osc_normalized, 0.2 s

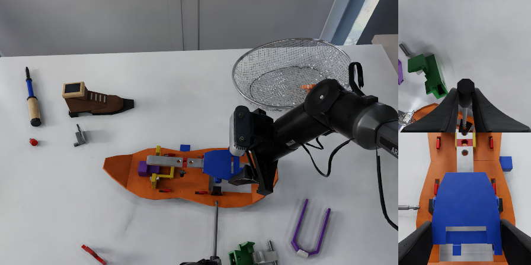R 382 -87 87, 5 57 -82, 100 -8 0, 66. L 200 -31 56, 48 -37 -79, 9 92 -38, 15. Camera 83 -6 643, 56 -2 -83, -3 -100 0

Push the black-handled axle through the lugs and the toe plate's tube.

[-0.003, 0.000, -0.031, 0.000, 0.000, 0.000, 0.50, 0.001, -0.001, -0.004, 0.002, 0.008, -0.001, 1.00]
